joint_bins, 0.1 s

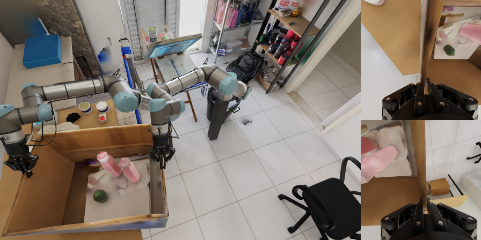R joints -157 -43 32 -107 -59 -44, -598 434 382, -64 17 -75, -26 -97 0, 13. L joints 192 -48 32 -92 -57 -61, -442 1029 408, -59 13 -80, -21 -98 -1, 11. Camera -933 462 1247, 53 -19 -82, -33 -94 0

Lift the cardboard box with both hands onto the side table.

128 128 129 127 128 128 0 128 128 128 128 128 128 1
